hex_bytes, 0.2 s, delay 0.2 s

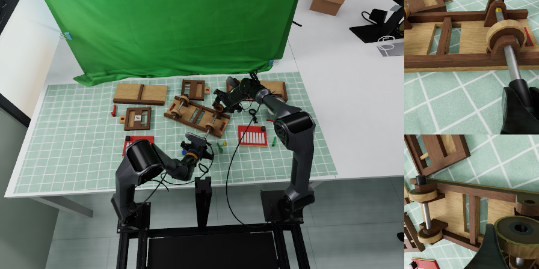R 85 859 614, -46 87 20, 79 50 -35, 48. L 9 907 458, 34 50 80, 91 4 -41, 16. Camera 951, 1 88 48, 100 -1 0

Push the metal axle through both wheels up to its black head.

80581C8238008008008DB800800800800800800FFF
